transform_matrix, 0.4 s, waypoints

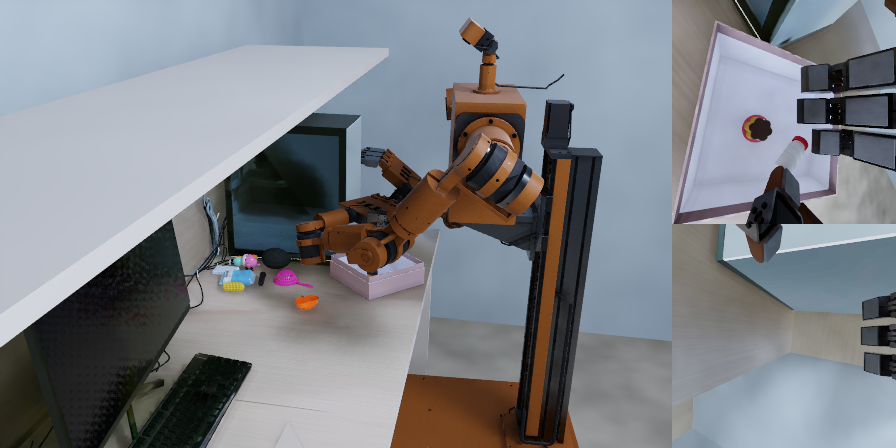R 332 -435 150, 57 0 -82, -51 78 -35, 114, tips -129 -30 147, -226 -162 111, -203 -195 108, -176 -221 95. L 242 -97 95, 3 15 -99, 12 -98 -15, 29, tips -131 62 127, -137 108 120, -99 121 122, -76 146 112. Camera 139 1766 867, 12 -93 -34, -99 -13 0
right matrix: -0.644 -0.514 0.567 0.332 -0.622 0.783 0.004 -0.435 -0.446 -0.350 -0.824 0.150; gripper: 0.114; thumb: -0.129 -0.030 0.147; index: -0.226 -0.162 0.111; middle: -0.203 -0.195 0.108; ring: -0.176 -0.221 0.095
left matrix: 0.993 0.115 0.034 0.242 0.109 -0.982 0.154 -0.097 0.052 -0.149 -0.987 0.095; gripper: 0.029; thumb: -0.131 0.062 0.127; index: -0.137 0.108 0.120; middle: -0.099 0.121 0.122; ring: -0.076 0.146 0.112

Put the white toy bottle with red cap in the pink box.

right matrix: -0.643 -0.515 0.567 0.333 -0.623 0.783 0.004 -0.434 -0.445 -0.350 -0.824 0.152; index: -0.225 -0.162 0.112; middle: -0.203 -0.194 0.109
left matrix: 0.994 0.109 0.031 0.241 0.103 -0.983 0.154 -0.096 0.047 -0.150 -0.988 0.050; gripper: 0.028; thumb: -0.131 0.062 0.128; ring: -0.076 0.146 0.111
